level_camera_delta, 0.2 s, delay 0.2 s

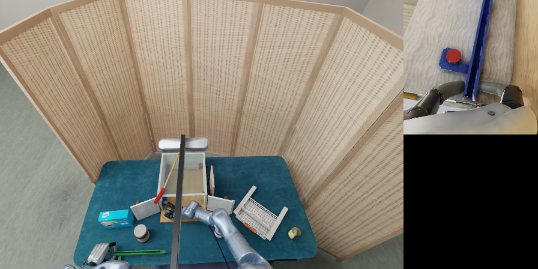R -221 1210 563, -81 -7 58, 3 98 17, 16, tips 8 105 109, -1 119 141, -13 85 74, -31 81 76, -47 82 64. L -455 1245 289, 51 85 12, -6 -10 99, 15, tips -14 94 109, 3 110 143, 13 71 73, 29 75 69, 47 77 66. Camera 1283, 1 73 69, 100 -1 0

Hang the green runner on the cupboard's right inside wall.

R500500500500500500484t500500500i500499500 L502486502501500499485i500500500l500500500
